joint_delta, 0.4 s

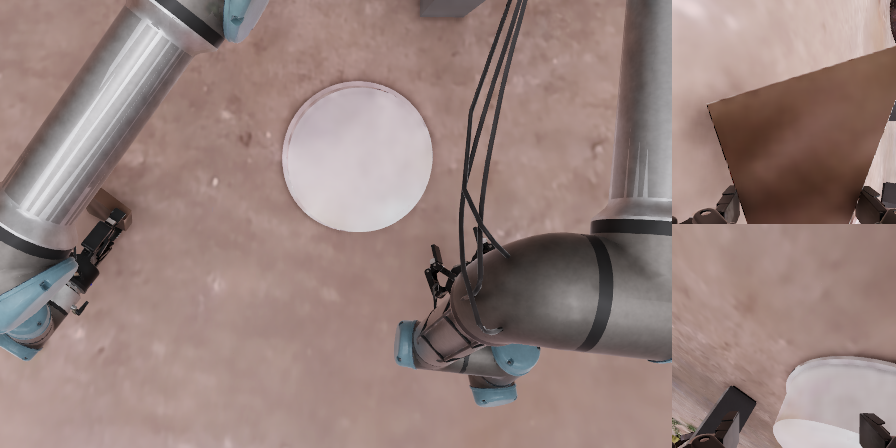R joints -96 -14 73 -98 -103 138, -481 -251 143, 78 13 -62, -47 78 -42, 88. L joints 233 -1 57 -91 -93 -91, -460 431 68, 68 -46 -58, 47 -33 82, 85. Camera -247 -4 1282, -18 -1 -98, 1 -100 1

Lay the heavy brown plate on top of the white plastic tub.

R500501499501500500500 L513366631503507505460
